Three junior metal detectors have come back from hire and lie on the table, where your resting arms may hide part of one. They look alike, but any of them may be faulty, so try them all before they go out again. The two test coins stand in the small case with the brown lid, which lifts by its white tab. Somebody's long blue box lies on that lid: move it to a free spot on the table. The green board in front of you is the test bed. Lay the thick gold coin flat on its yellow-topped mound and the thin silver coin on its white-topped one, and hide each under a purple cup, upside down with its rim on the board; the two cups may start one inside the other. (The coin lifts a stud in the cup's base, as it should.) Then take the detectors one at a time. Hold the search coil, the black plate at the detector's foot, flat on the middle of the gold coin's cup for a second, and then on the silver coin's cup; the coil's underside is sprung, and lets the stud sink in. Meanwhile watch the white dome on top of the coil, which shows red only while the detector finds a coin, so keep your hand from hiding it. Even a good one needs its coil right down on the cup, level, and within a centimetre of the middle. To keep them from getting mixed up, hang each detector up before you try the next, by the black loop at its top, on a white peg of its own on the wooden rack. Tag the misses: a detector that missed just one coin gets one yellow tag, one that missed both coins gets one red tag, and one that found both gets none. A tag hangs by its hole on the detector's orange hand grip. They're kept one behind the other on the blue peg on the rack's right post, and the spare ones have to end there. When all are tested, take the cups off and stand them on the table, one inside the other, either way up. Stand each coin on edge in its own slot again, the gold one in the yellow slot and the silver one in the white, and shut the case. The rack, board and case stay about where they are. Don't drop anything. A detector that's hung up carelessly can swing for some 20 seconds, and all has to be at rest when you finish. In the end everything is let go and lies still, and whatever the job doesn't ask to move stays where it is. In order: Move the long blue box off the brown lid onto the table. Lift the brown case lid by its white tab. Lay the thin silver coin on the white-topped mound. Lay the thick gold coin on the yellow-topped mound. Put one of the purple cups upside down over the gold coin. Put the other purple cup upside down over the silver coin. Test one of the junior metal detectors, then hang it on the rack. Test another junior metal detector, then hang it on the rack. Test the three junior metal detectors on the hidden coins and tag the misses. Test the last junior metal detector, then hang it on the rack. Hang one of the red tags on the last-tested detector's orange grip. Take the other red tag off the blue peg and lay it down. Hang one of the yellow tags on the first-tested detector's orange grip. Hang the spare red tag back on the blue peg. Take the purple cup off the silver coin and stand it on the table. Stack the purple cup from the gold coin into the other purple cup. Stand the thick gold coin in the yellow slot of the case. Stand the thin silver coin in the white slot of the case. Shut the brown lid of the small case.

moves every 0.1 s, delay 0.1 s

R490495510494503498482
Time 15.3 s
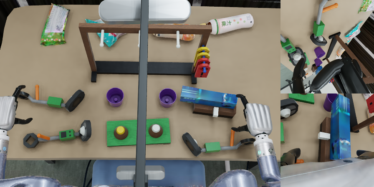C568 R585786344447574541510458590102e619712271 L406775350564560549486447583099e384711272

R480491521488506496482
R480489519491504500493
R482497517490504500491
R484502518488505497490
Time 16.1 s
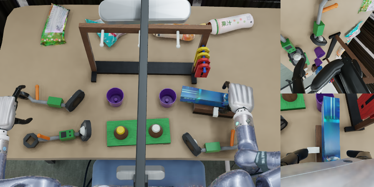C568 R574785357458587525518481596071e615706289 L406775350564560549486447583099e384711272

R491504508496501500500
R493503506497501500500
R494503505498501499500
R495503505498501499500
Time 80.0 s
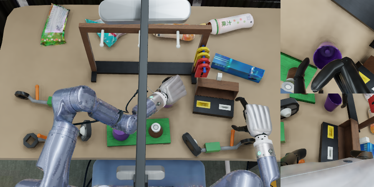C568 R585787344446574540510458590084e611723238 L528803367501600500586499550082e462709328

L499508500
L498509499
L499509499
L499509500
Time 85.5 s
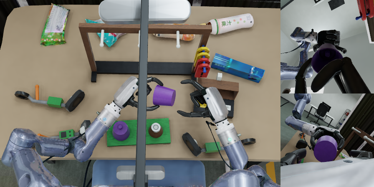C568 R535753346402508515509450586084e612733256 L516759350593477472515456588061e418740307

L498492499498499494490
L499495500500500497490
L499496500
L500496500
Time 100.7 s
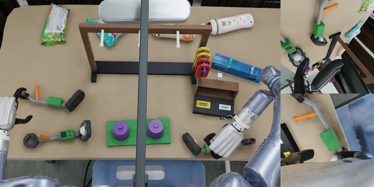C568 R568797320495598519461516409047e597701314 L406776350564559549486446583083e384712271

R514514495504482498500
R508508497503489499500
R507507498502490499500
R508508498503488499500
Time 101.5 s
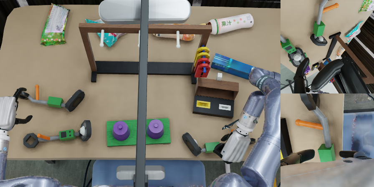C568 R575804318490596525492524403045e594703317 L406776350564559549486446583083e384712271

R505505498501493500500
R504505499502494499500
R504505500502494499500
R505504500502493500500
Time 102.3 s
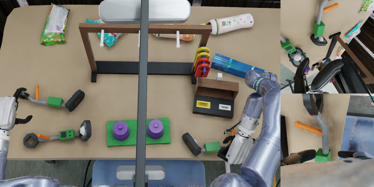C568 R578806317486596526505527404041e593704317 L406776350564559549486446583083e384712271

R498507502
R498511503
R498511502
R499506501
R499505501
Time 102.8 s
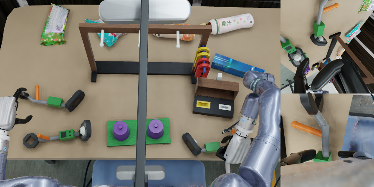C568 R577810318486596526505527404041e591707318 L406776350564559549486446583083e384712271

R500505501
R500506501
R500506501
R499507501
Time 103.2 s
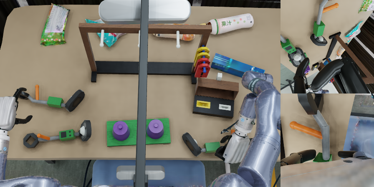C568 R577812319486595526505527404041e590710318 L406776350564559549486446583083e384712271

R499506500
R500503499500500500462
R501500499500500499462
R501500500500500499493
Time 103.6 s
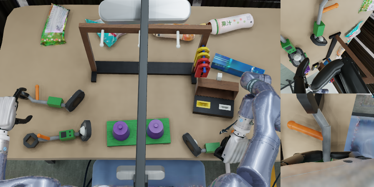C568 R577813319487596526505527404011e589712318 L406776350564559549486446583083e384712271

R501500500500500500493
R501500500500500500493
hold
hold
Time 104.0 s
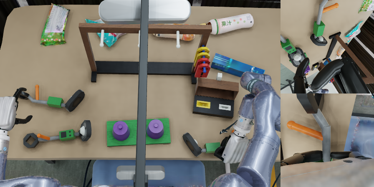C568 R577813319487596526505527404012e589710318 L406776350564559549486446583083e384712271

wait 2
R499485500
R498470501501499500493
R490470508507495502493
R481477512511491504493
R476482514514489504493
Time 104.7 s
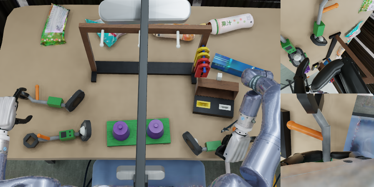C568 R575804319485594530510532406012e592700318 L406776350564559549486446583083e384712271

R475483515515488504493
R474484515515487504492
R474484516515487504492
R474484515516487505492
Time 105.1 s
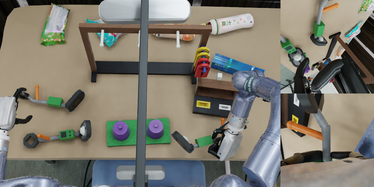C568 R565798324474586544523550416012e592686316 L406776350564559549486446583083e384712271

R474484515516487505492
R474485515515487504492
R473484516515487504492
R473484515516487504492
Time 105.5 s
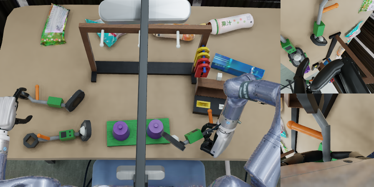C568 R555792329460574555534567434012e591677313 L406776350564559549486446583083e384712271

R473484514516487504492
R473484514515487505492
R473484515515487505492
R474485514516487504492
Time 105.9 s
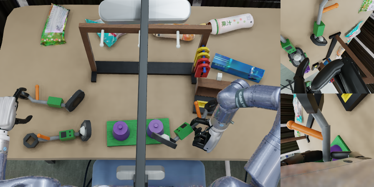C568 R545786334446559560539581456012e589671311 L406776350564559549486446583083e384712271

R473486513516486504492
R474487512515486504492
R475488512515486504492
R475489511515486504492e480488503
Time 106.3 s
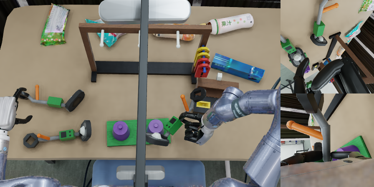C568 R535781339432543560541590482012e586666310 L406776350564559549486446583083e384712271

R474489510515486503492e475488504
R474490510515486503492
R473492507515483503492
R473493505515482503492
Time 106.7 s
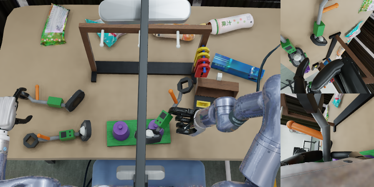C568 R526777344421528555538592507012e580664311 L406776350564559549486446583083e384712271

R473493507515484503492
R474494508515485503492
R475495508515486503492
R475495507515486503492
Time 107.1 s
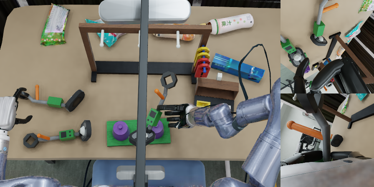C568 R516775346410514541530589534012e587674314 L406776350564559549486446583083e384712271

R475496507515486503492
R476497507515487503492
R477498507514487503492
R476498507514487503492
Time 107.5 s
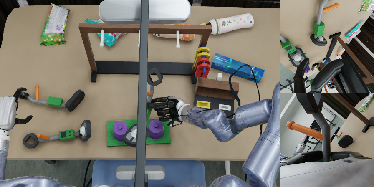C568 R507774349403504524518580557012e591686316 L406776350564559549486446583084e384712271

R476497508515487503492e512540498
R476498507515487503492e513543495
R477497509513489504492
R485497505508493503492
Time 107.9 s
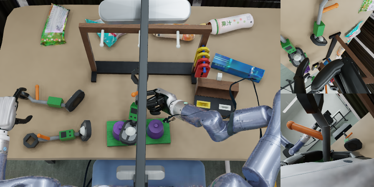C568 R498774352400499505503567575012e595700315 L406776350564559549486446583084e384712271

R486497503507494503492e506527492
R485499504509492502492e508535489
R485497506507494503492
R491497504503497503492
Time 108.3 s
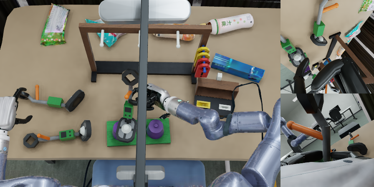C568 R492774353400497493493557582012e597711313 L406776350564559549486446583084e384712271

R492497502504496502492e502517493
R492498502505496501492e502519492
R492497504503498503492
R492497503503497502492
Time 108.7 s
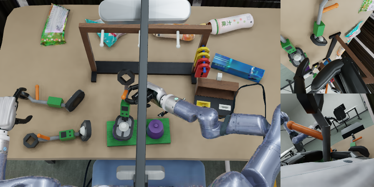C568 R489774354401496487487551585012e597718311 L406776350564559549486446583084e384712271

R493498503504496501492
R492497502505496501492e499515495
R493497502504497502492e499517493
R496496502
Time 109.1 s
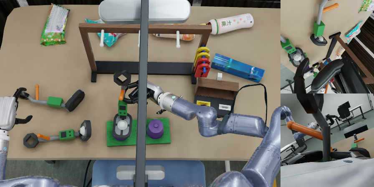C568 R487774354402497481482546587012e597721310 L406776350564559549486446583084e384712271

R498498501
R498498501
R499498501
R499498501
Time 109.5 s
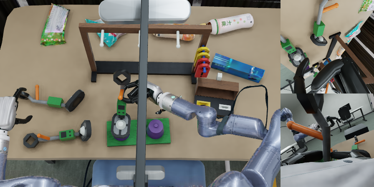C568 R486774355402495482481546587012e597723309 L406776350564559549486446583084e384712271

R499497501
hold
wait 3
R499506500499501499492
R499510499
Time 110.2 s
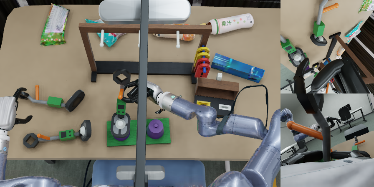C568 R486773355402495482481546587012e596724309 L406776350564559549486446583084e384712271

R499512498498502499492
R500510498e499517491
R501509499e500518489
R500506501498502501492
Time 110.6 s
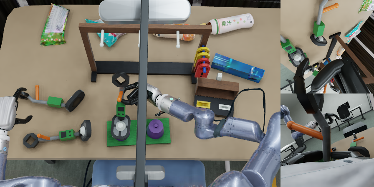C568 R486777354402497483483546587012e596728307 L406776350564559549486446583084e384712271

R500507501
R500507500
R501506500e499514490
R500504499e500512491
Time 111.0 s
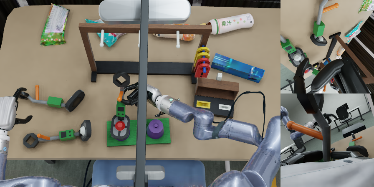C568 R485779355401496483483546587012e595731306 L406776350564559549486446583084e384712271

R501503500497502501492
R501502500
R501502500
hold
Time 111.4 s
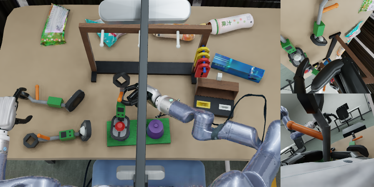C568 R485780355401496484484547587012e595733304 L406776350564559549486446583084e384712271

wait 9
R505489500
R510477500500499500492
R521479502502497501492
R530488503502496501492
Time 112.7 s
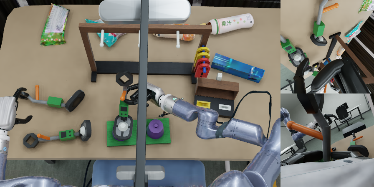C568 R489776354402496483483548586012e598728304 L406776350564559549486446583084e384712271

R535497503500496500492
R534496502501496501492
R532495501501496501492e513473496
R528496501501497501492
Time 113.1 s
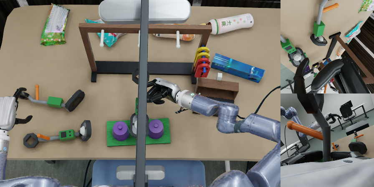C568 R503775355402496479479548585012e605717303 L406776350564559549486446583084e384712271

R520497501502496500492
R514499500501497501492e501487503
R511501500
R508499502498500503492
